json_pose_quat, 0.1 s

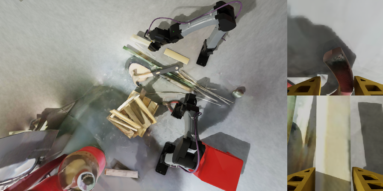R 384 -269 85, 57 -3 -82, -4 -100 1, 38. L 57 87 18, 19 3 -98, 8 100 5, 35. Camera 233 219 1007, 6 -15 -99, -92 -39 0
{"right": {"position": [0.384, -0.269, 0.085], "rotation": [0.010, 0.954, -0.020, 0.300], "gripper": 0.038}, "left": {"position": [0.057, 0.087, 0.018], "rotation": [0.094, 0.042, 0.994, 0.019], "gripper": 0.035}}

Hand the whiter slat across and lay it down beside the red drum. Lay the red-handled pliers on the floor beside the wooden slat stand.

{"right": {"position": [0.336, -0.242, 0.135], "rotation": [-0.041, 0.943, 0.139, 0.300], "gripper": 0.000}, "left": {"position": [0.003, 0.092, 0.069], "rotation": [0.088, -0.056, 0.994, 0.009], "gripper": 0.000}}
